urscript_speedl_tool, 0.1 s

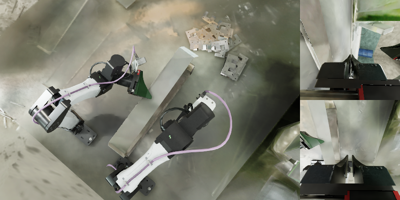R 124 1009 127, 29 87 40, 80 1 -61, 13. L -10 1170 265, 93 28 -23, 24 -96 -17, 2. Camera 1333, 0 98 21, 100 0 0

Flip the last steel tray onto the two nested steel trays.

speedl(in_tool([0.000, 0.000, 0.000, 0.00, 0.00, 0.00]), a=5) # right
rq_move(219) # right
speedl(in_tool([-0.013, -0.096, 0.040, -0.06, -0.06, 0.06]), a=5) # left
rq_move(255) # left
